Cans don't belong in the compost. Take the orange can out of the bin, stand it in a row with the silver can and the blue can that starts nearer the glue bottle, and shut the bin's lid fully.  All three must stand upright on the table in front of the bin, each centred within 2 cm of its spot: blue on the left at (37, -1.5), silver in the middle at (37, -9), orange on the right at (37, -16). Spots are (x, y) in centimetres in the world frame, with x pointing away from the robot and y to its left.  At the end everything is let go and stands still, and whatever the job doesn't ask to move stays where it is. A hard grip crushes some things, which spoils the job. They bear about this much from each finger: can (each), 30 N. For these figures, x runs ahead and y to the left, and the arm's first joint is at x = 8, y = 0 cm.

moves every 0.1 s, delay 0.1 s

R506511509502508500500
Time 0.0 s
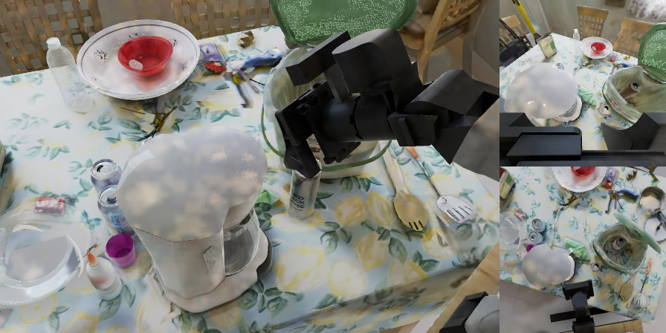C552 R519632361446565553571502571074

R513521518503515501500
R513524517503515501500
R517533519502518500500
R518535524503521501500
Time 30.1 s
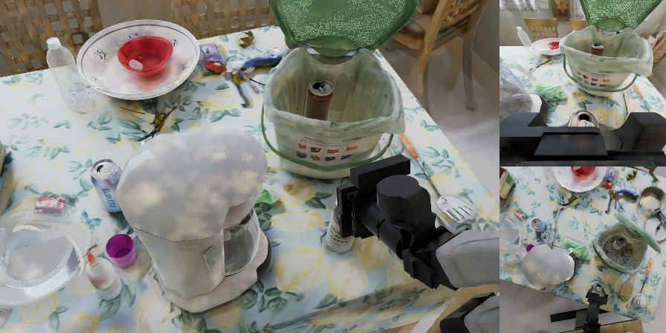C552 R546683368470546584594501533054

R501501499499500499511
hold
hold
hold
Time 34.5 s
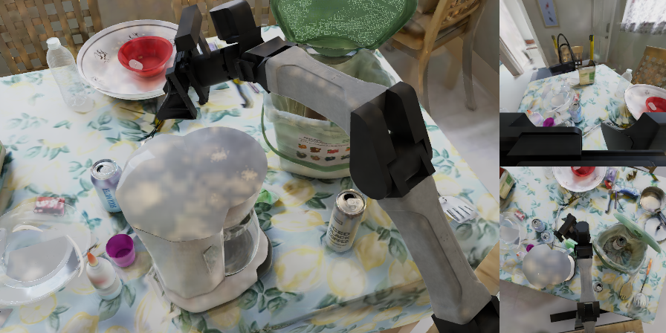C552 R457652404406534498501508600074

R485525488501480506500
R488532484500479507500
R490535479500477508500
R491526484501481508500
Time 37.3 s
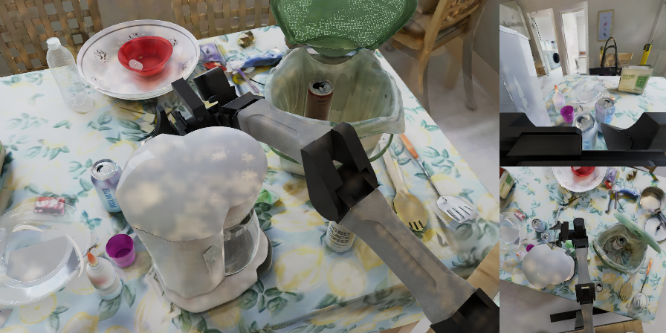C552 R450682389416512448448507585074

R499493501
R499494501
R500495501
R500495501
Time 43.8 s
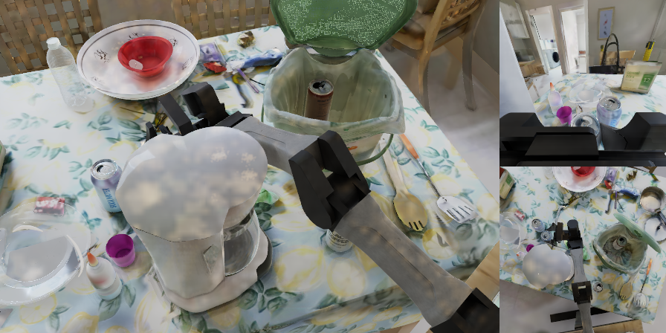C552 R444686385415513448449507586060

R540438550504523497500
R546449548503527496500
R545459543503528496500
R544468532502528496500
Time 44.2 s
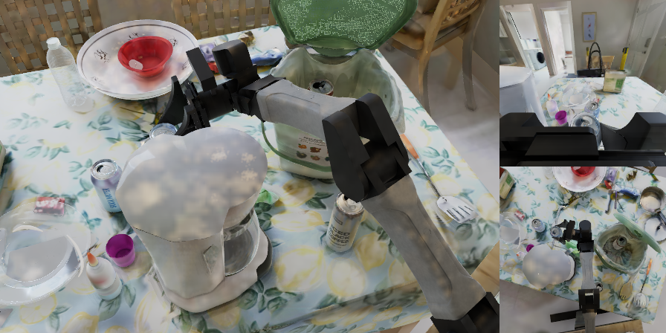C552 R457666397407516467467505594060

R543471526502529496500
R543470520501529497500
R544466519502530498500
R544464517503531499500
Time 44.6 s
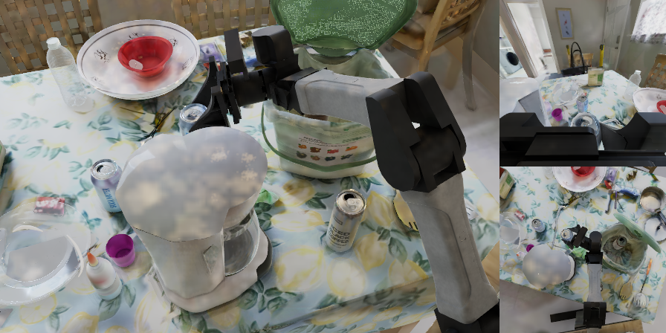C552 R472657401403521491493507599060

R545465514503531499500
R544469509503531499500
R543472505502531499500
R541477501501531499500
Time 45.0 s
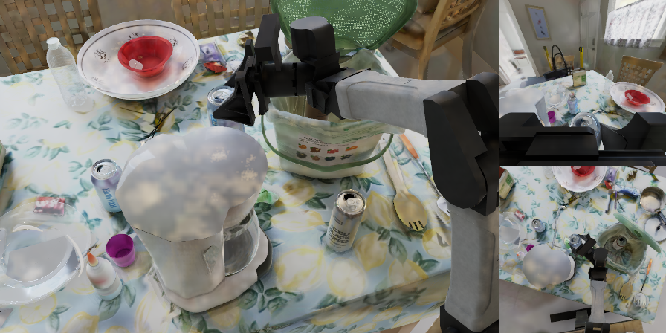C552 R486646400404522519520504598060

R541480499501531499500
R530489504500524500500
R529492499500524500500
R529495494500525500500
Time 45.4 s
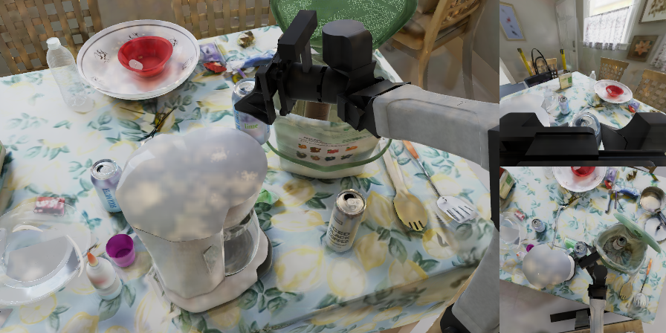C552 R497637397412521542543501590060

R525501493499521499500
R523496489501521500500
R524495485502523500500
R522502487500520499500
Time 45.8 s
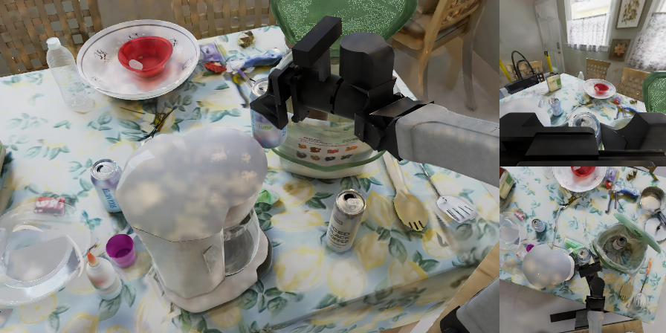C552 R505634392422520559560499580060

R524504484500522500500
R527507483500524500500
R525514485498521499500
R524518484498522500500
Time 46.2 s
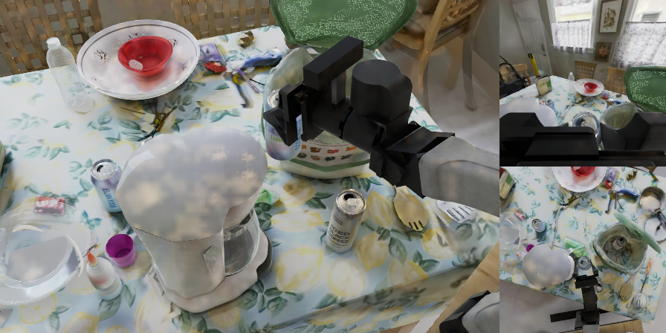C552 R511633384433517572573498568060

R527521484497525501500
R524525484496522500500
R522529485495522500500
R523531488495524501500
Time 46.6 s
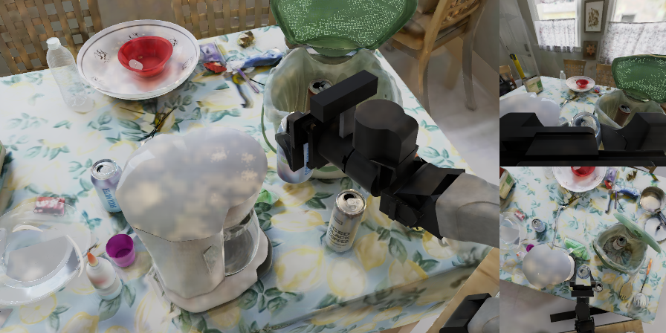C552 R517638376446517582584499555060

R520533488495523501500
R519538487495523500500
R518537489495523501500
R517538489495523501500
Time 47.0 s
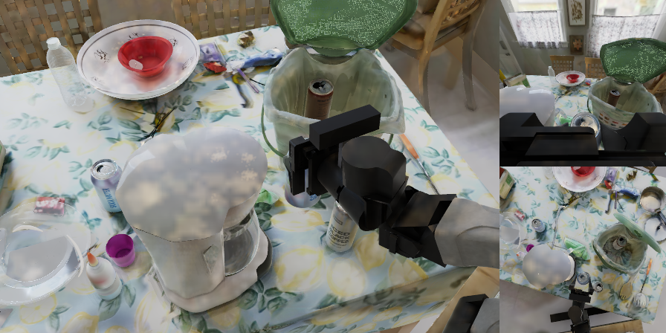C552 R521647370461521590592502539060

R516544489496523500500
R515548488497523499500
R515551486498523498500
R514536491499519499500
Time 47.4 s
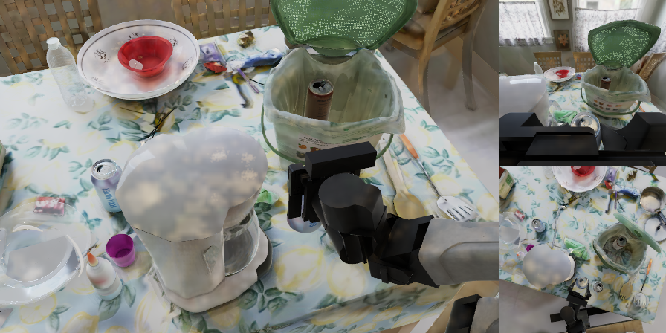C552 R524659364477525594597503523060

R514533491503518500500
R515533490506518501500
R514543485507518499500
R513534489506515499500
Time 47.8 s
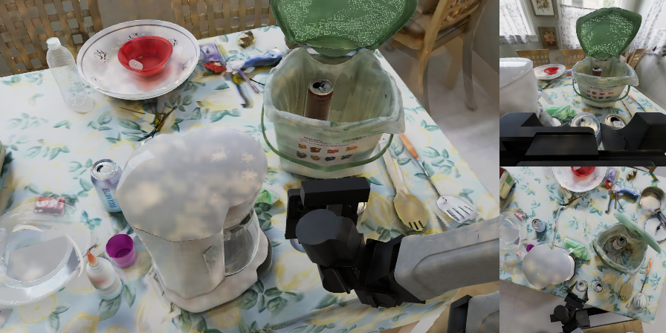C552 R526670360491524597600502509060

R513528494507514501500
R511523497508512503500
R510527495508509502500
R509523495506507500500
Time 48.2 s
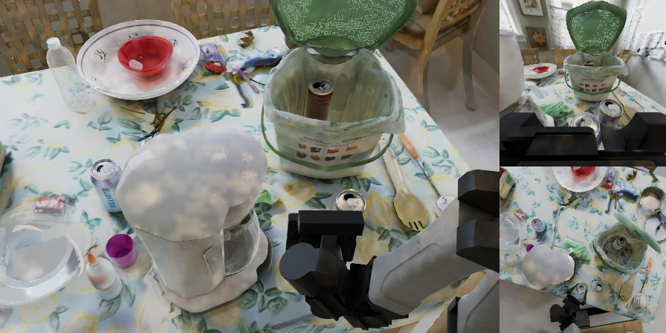C552 R529680357501519598600500499060

R506517498505505502500
R502512500504504503500
R502515500503503501500
R504515499502503499500
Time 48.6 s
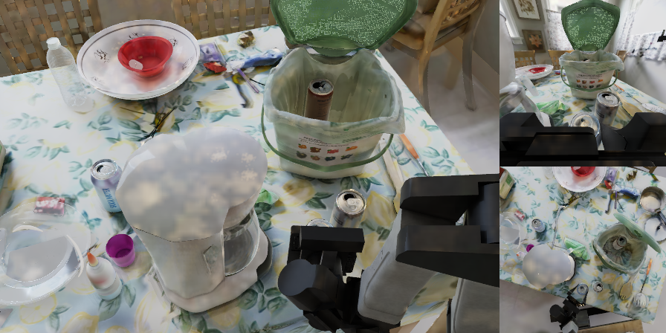C552 R530685356505515599600502495060

R504513499502502499500
R504512499
R504513499
R504514499501501497500
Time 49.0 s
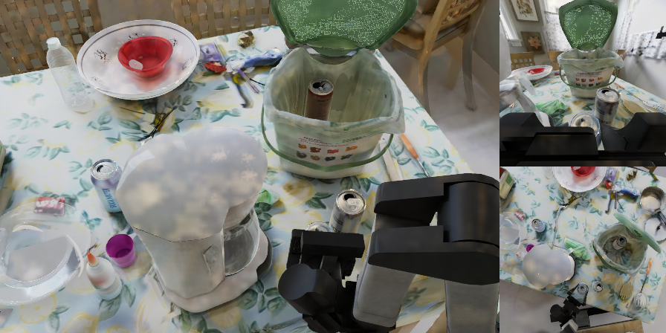C552 R531688356505514599600504494060

R504513499501501496500
R505511499501501496500
R505508499501501495500
R505507498500501495500
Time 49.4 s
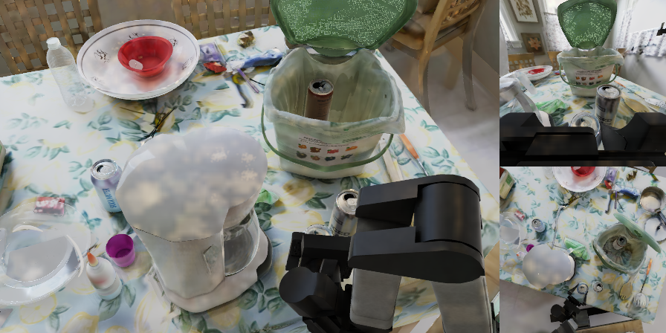C552 R530690356505514599600506494060

R505507498500501494500
R506508498500501493500
R506508498500501493500
R505507498500501494500
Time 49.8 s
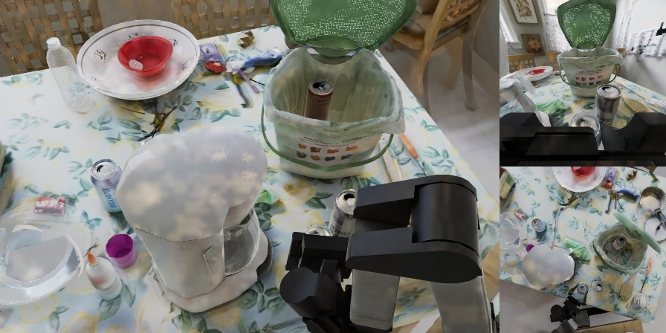C552 R530690356505513599600506494060

R504507499499500494500
R503507499498500494500
R503507499498499495500
R503507499498499495500
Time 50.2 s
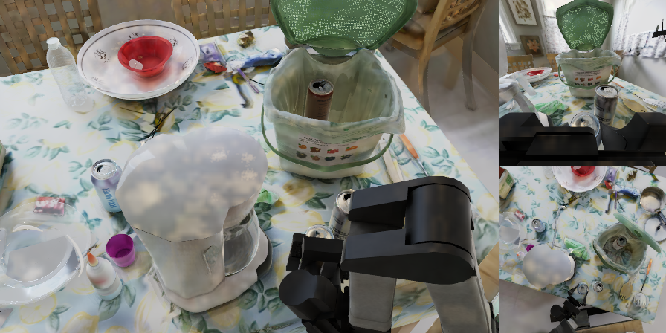C552 R531690356507512599600506492060

R503506499498499495500
R503506499498499496500
R503506499498499496514
R503506499498499496514
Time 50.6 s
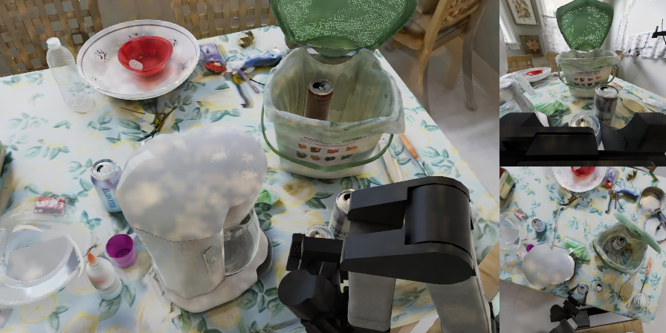C552 R531690356507511599600505492061

R502506499498499496510
R498500500
R495497501500499504500
R494496501500499505500
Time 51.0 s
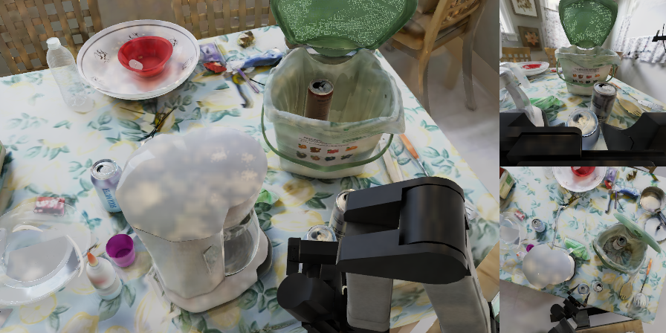C552 R533693356508513599600497493074

R495495501501499505500
R493487499501500505500
R491480498501500504500
R492473496501501504500
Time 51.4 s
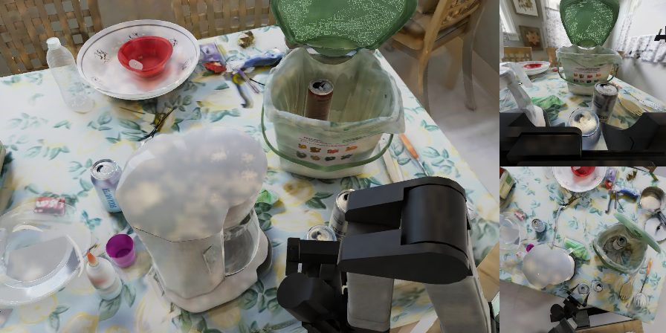C552 R532692356507514599600498493074

R493473494
R498469494500501500500
R504465496499502497500
R510457516492505496500
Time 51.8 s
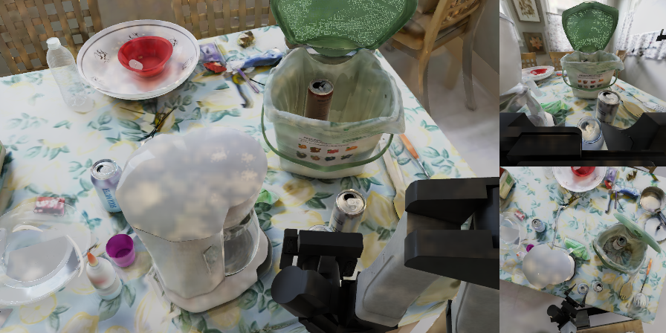C552 R529683354505515599600504495074

R513453534486507495500
R518456550481505494500
R521464553479500491500
R516479544480492489500
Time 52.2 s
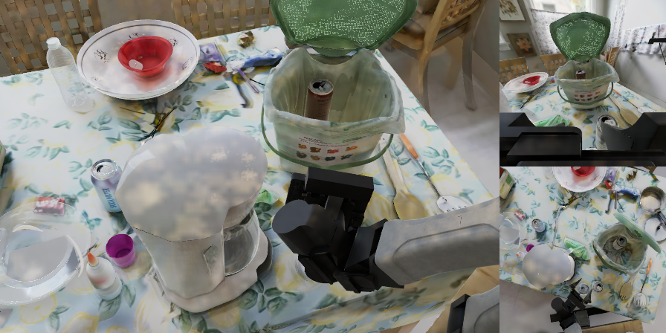C552 R532665367513524596598508484074

R510488536482488489500
R504490532484486491500
R500490524488488493500
R498490528490488495500
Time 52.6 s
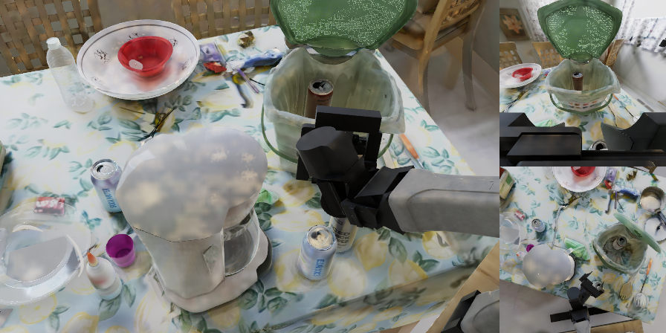C552 R537659381511538592599500488074

R498494531490488495500
R502496538490488494500
R502497531492490495500
R500495531493489496500
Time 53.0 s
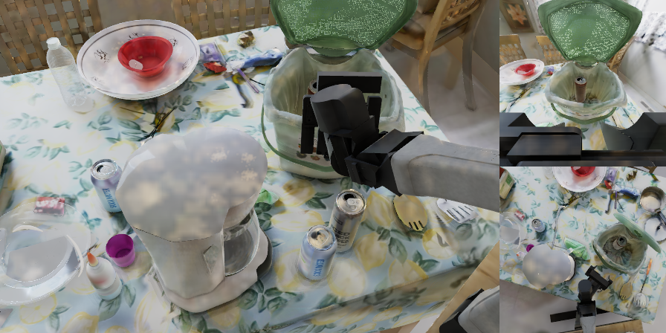C552 R538655392505545589600498496074

R499495534493488497500
R501494541492488498500
R502496533494490498500
R502498532494489499500
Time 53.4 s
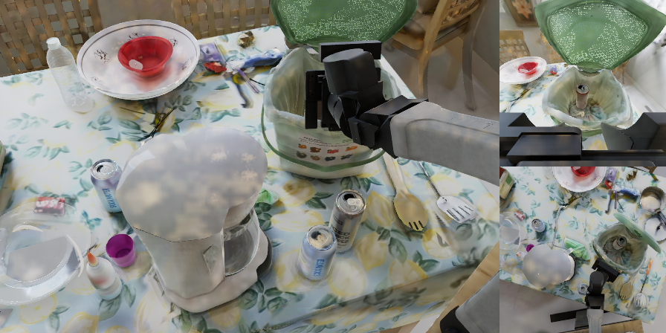C552 R539652403498549587600497504074

R501502531494489499500
R502502535494490500500
R503502532495491500500
R501502519496493500500
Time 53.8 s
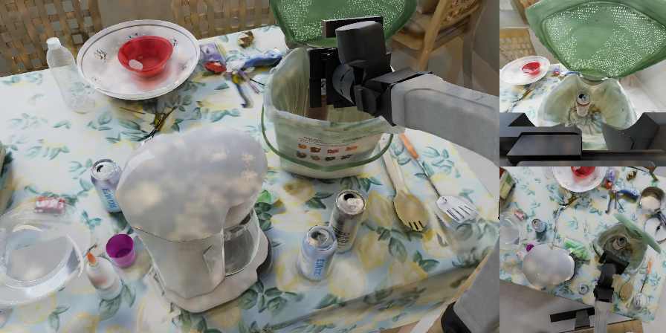C552 R540651414491552585599499512074

R499506515496494499500
R498510513497495499500
R500511515497497499500
R503511514498498499500
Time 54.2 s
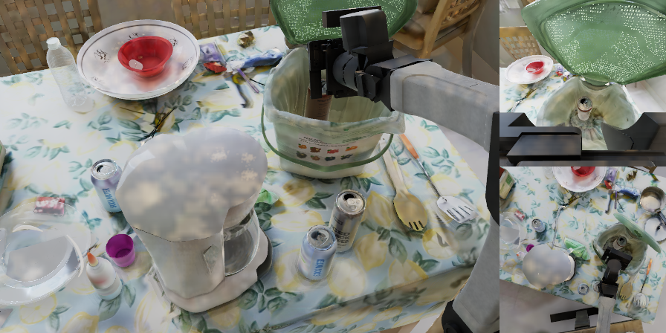C552 R539652419485554583598500518074

R503507514
R502504515
R502502516
R502501516501499500500
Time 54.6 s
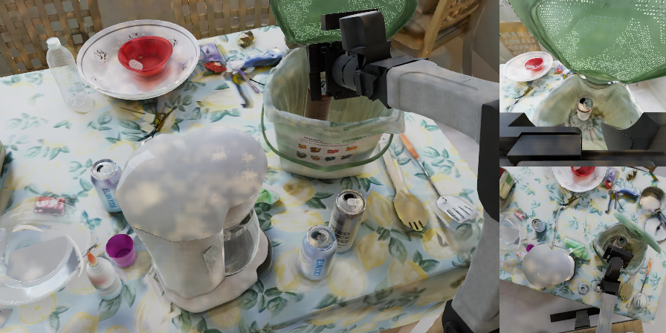C552 R539655421484556581598500519074

R503501515
R503500513
R502499511
R502498510
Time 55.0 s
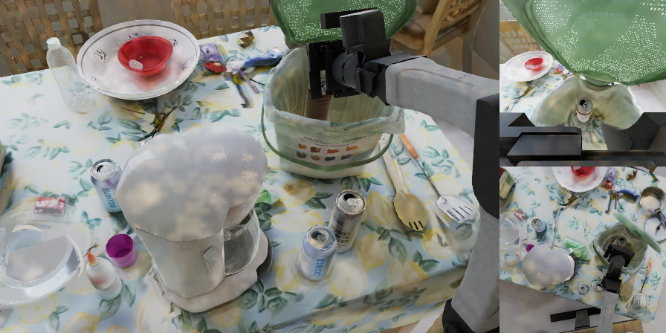C552 R540656423483557580598501520074

R502498510
R502498509
R502498509
R502498508
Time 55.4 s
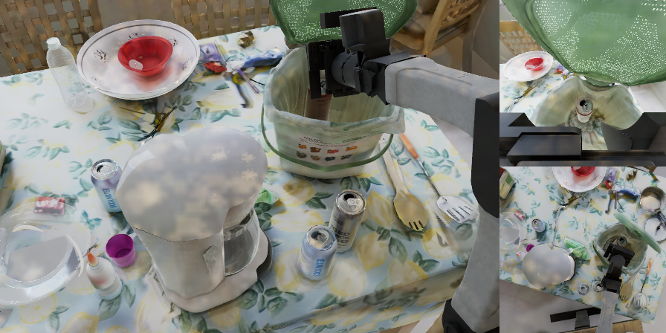C552 R540656423483557581598501520074

R502498505
R501498503
R500498502
R499498502
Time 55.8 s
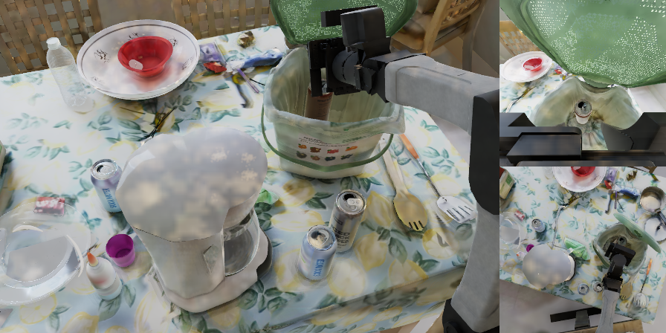C552 R540656425484556581598500520074

hold
hold
hold
hold
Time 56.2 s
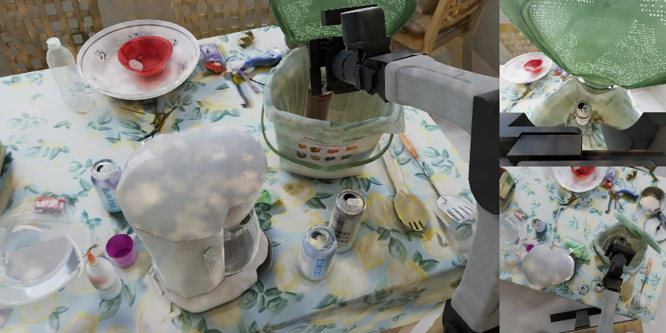C552 R540656425483556581598500520074

hold
R498512509
R497524518
R497525518
R499528516
R499521514
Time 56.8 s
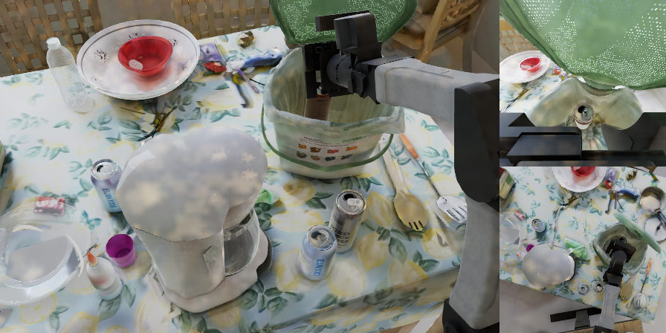C552 R539663429484557581598500520074

R497514516
R497511515
R497507511
R498506509
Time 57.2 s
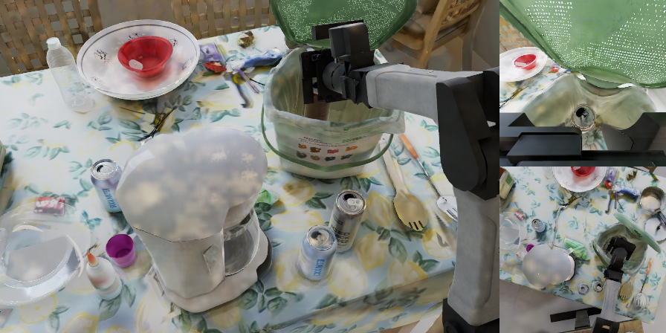C552 R539670433484557581598500519074

R499505508
R499505507
R499507506
R499508505
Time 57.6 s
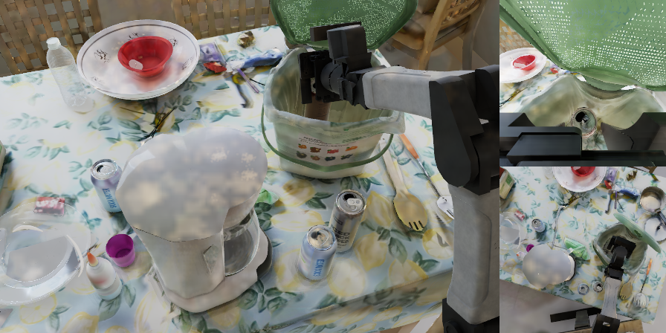C552 R538672436484556581598500519074

R499508505
R500507504
R500504503
hold
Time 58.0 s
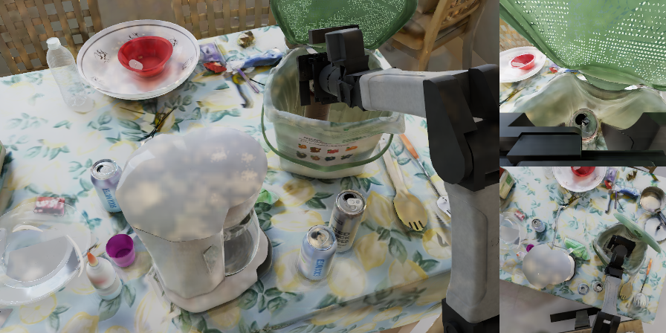C552 R538674437484556581598500519074

hold
hold
hold
hold
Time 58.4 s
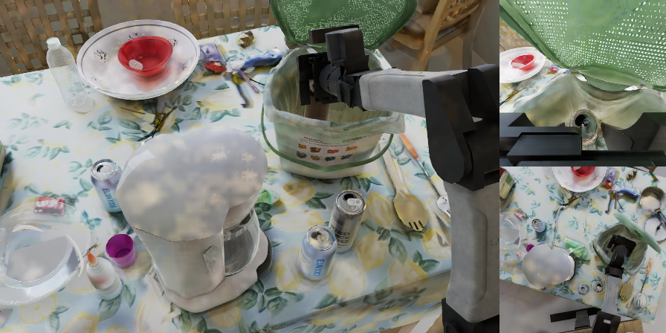C552 R538674438484556581598500519074

hold
hold
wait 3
R500500500500500500494
R500500500500500500494
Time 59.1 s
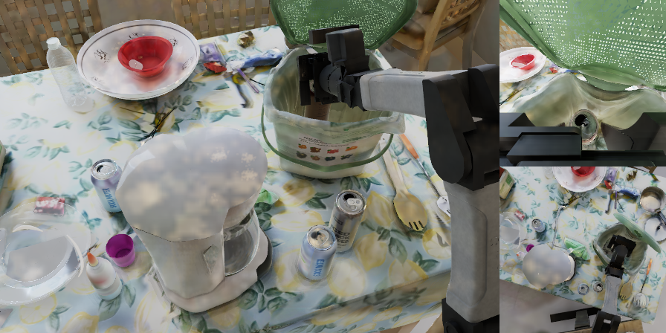C552 R538674438483556581598500520072

R500500500500500500488
R500500500500500500488
R500500500500500500488
R500500500500500500488
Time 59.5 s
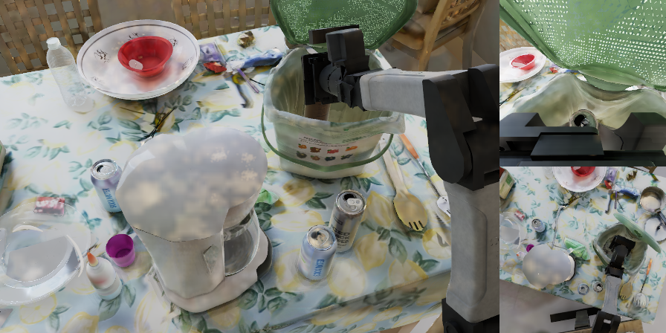C552 R538674438483556581598500520056

R500500500500500500494
R500500500500500500488
R500500500500500500494
R500500500500500500494
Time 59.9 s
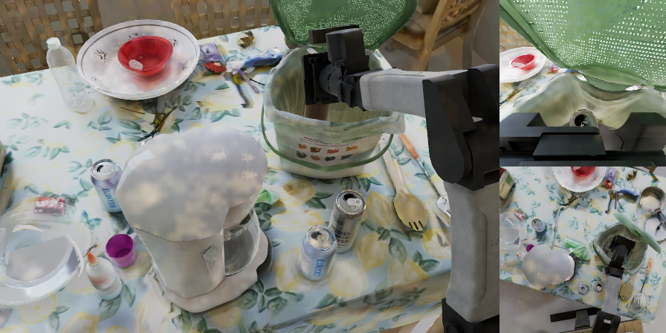C552 R538674438483556581598500520054

R501482496500500500494
R502464492500500500504
R504444482500498500500
R507425472501496500500
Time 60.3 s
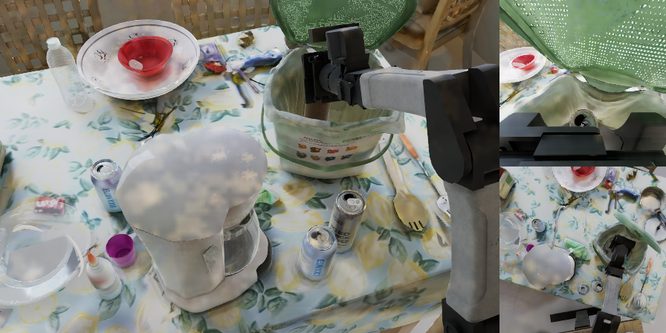C552 R538673437483557581598500520053

R506431475502497500500
R508425474505493500500
R510429470504490498500
R515432461503485496500
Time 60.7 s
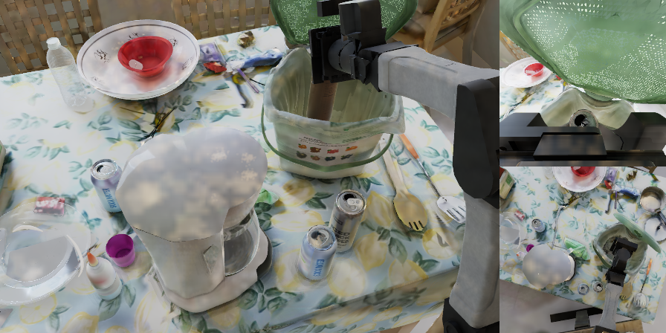C552 R539654433479553583597500524053

R517426458504481495500
R519426452505477495500
R520429447504475495500
R520449442500477495500
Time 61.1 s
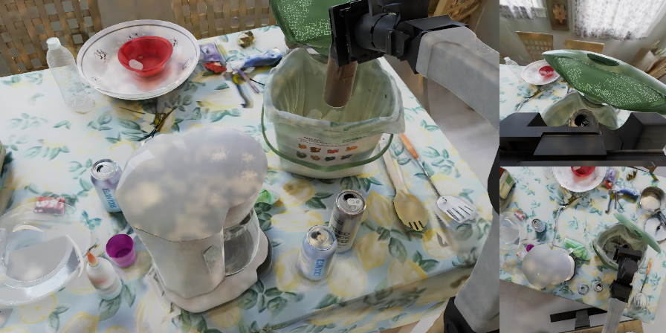C552 R545634425468549581592495539053

R518468441496479496500
R515483440492480496500
R508494451491485497500
R511501452491486497500
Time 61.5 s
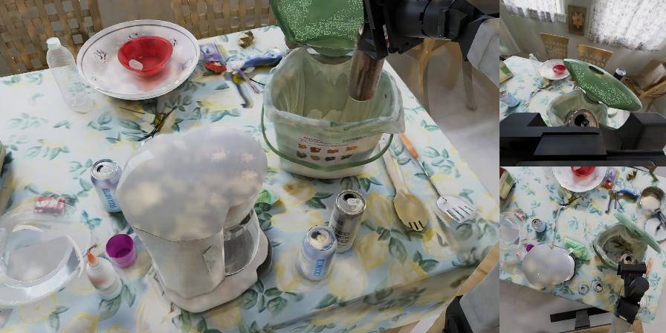C552 R553622413456549575583492555053

R515504450492486498500
R522506445492485498500
R517504453494488498500
R511518456493486498500
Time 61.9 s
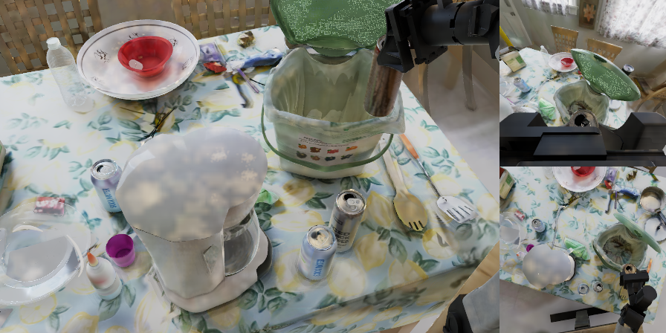C552 R560623405449554567577493563053

R508531460493484498500
R511542459492483498500
R511532465494487498500
R503530469496485499500
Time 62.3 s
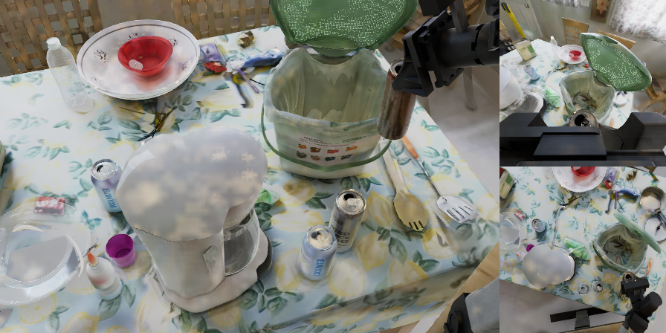C552 R565631398443559558569495572053

R495531472499483500500
R494540472498481501500
R495534475497485501500
R493532479499485502500
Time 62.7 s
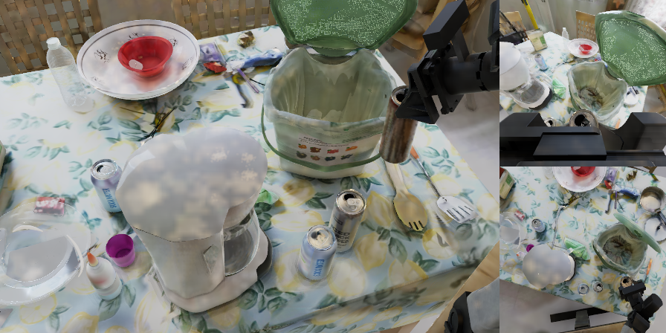C552 R566641393436560548558496582053

R489538479498485503500
R487548477497484503500
R490540482497487503500
R490536485500488503500
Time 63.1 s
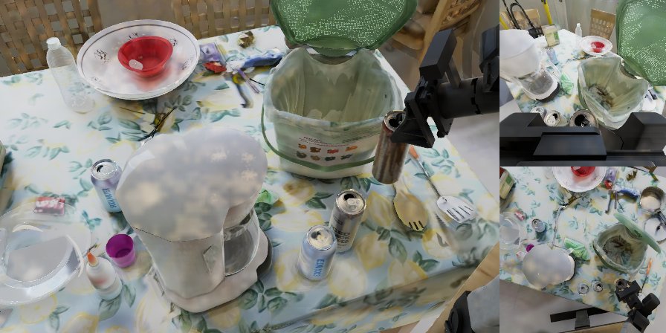C552 R564653388429559537546499589053

R489534486503488504500
R487541482502488504500
R490534485501490504500
R491533488502492503500
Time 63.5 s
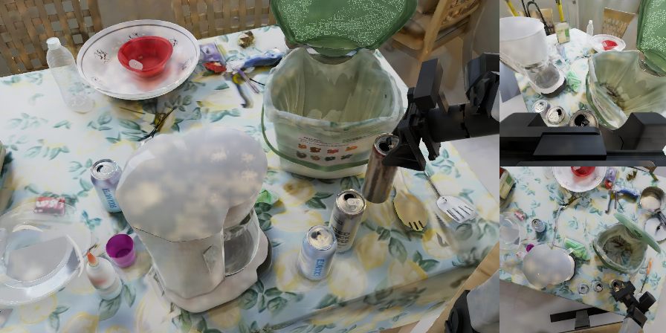C552 R561664384423557529536501593053

R491528491503493503500
R491529490503495502500
R493524491501496502500
R493520493502497501500
